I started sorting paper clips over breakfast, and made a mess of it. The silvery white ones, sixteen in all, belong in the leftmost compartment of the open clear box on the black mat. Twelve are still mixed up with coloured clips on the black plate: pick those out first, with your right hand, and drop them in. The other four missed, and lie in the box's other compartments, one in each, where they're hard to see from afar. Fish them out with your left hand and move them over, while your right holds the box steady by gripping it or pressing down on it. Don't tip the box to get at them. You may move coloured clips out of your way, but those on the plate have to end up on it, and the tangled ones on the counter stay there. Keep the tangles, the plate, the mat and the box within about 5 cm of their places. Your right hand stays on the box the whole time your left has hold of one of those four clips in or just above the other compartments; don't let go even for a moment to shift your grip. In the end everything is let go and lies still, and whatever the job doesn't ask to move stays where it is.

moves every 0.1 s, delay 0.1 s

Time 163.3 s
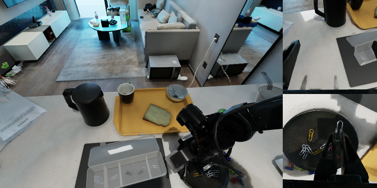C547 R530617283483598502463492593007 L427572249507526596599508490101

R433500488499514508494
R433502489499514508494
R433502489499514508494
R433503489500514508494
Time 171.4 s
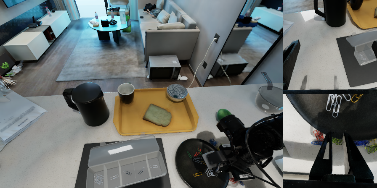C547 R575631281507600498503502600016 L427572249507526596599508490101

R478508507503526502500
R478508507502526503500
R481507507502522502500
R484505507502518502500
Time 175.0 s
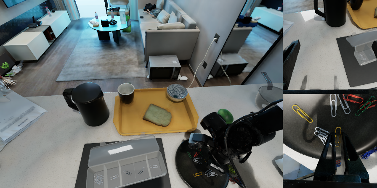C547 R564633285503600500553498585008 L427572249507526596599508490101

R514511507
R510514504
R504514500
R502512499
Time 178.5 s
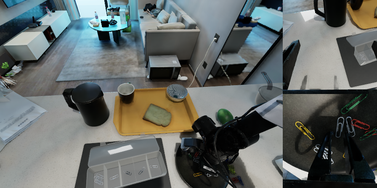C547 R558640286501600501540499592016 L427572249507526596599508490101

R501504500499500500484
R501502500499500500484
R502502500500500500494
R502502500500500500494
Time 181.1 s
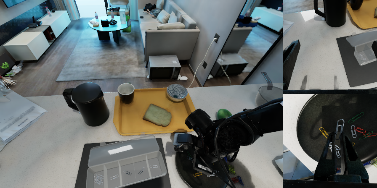C547 R541622284492600504537499593007 L427572249507526596599508490101

R438482492504495508494
R435488491504495508494
R433496489504495508494
R434501487503495508494
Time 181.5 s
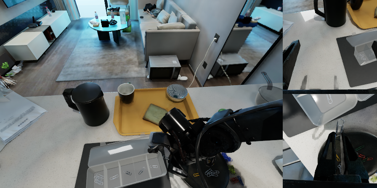C547 R517616281481598509533497595007 L427572249507526596599508490101

R433502487503495507494
R433502488504496507494
R432502487504495508494
R433502487503495508494
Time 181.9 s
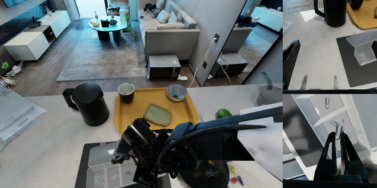C547 R491616277471595513528495596007 L427572249507526596599508490101

R433502488503496508494
R433502487504496507494
R444515489503497506494
R455527491502498504494
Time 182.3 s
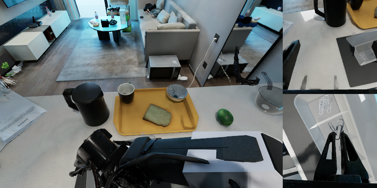C547 R466617272460590516524493597007 L427572249507526596599508490101

R477534495
R491533498
R499523500
R499514503
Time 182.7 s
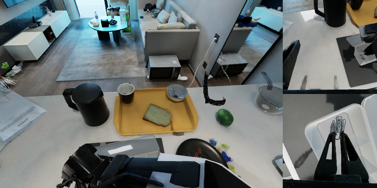C547 R460629270460590516523493597007 L427572249507526596599508490101

R500508503500500501514
R500504502500499501510
R501503501500499500506
R501501502
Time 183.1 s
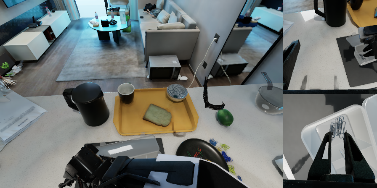C547 R460630271459590516523493597016 L427572249507526596599508490101

R501501502
R500501502
hold
hold
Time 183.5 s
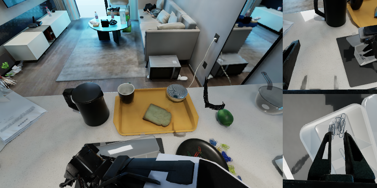C547 R460630271460590516523493597016 L427572249507526596599508490101

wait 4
R501489500500497498500
R502478500501494497500
R516467504501489495500
R532460508502486494500
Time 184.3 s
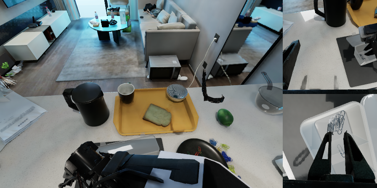C547 R463626271464592512512491599016 L427572249507526596599508490101

R550470515502486494500
R565486520501486493500
R573498520501487491500
R574501518501487491500
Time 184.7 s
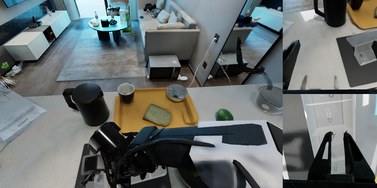C547 R485618277471595507488489599016 L427572249507526596599508490101

R572498517501486492500
R571496519501487492500
R571497519502487492500
R571499518502487492500
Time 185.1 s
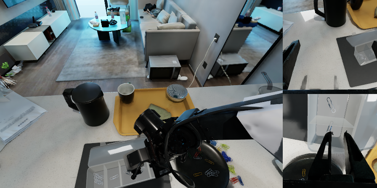C547 R513618284480598504464489593016 L427572249507526596599508490101

R569506517501487492500
R567513517501487492500
R562523515501487491500
R558530513501488491500
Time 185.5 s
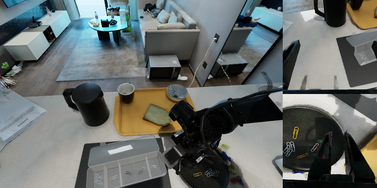C547 R539623290490600503442492581016 L427572249507526596599508490101

R548530510501489493500
R541529507500491493500
R528520504500495495500
R519513503500497497500
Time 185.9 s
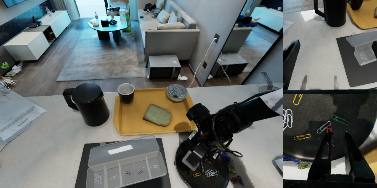C547 R554633294498600503431496572016 L427572249507526596599508490101

R509506501
R504502500
hold
hold
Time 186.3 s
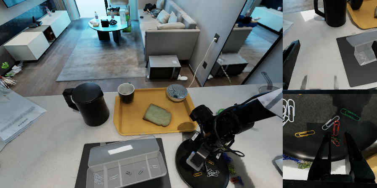C547 R557635294499600503430497571016 L427572249507526596599508490101

hold
R498506496
R496511493
R497513493
R498512496
R499509499
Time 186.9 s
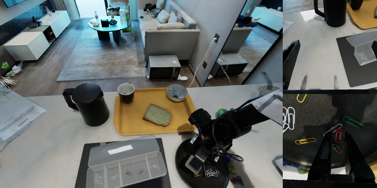C547 R556639293499600504429497571016 L427572249507526596599508490101

R499508499
R500504499499500500484
R500503499499500500484
R499503500500501501494
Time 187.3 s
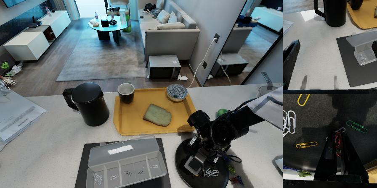C547 R556640292500600503429498571007 L427572249507526596599508490101

R498503499500501501494
R498503500500500501494
R498498500
R498492500
R499480500
R500469500
R499474503
